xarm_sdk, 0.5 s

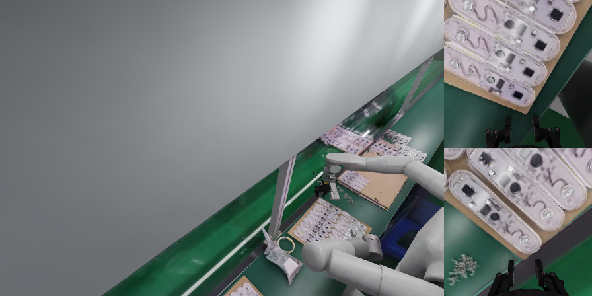R 510 -297 31, -1 0 -100, 68 73 -1, 30. L 187 48 32, 6 1 -100, -87 -49 -6, 30. Camera 223 781 1139, 59 -52 -62, -66 -75 0
right.set_servo_cartesian([510.2, -297.3, 30.6, -179.4, -0.4, 136.8])
right.set_gripper_position(367)
left.set_servo_cartesian([187.4, 47.9, 32.1, -176.8, -1.3, -60.4])
left.set_gripper_position(368)

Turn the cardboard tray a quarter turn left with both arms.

right.set_servo_cartesian([512.8, -297.0, 71.7, -179.9, -0.3, 136.7])
right.set_gripper_position(373)
left.set_servo_cartesian([189.9, 46.2, 72.5, -176.5, -1.7, -60.6])
left.set_gripper_position(375)
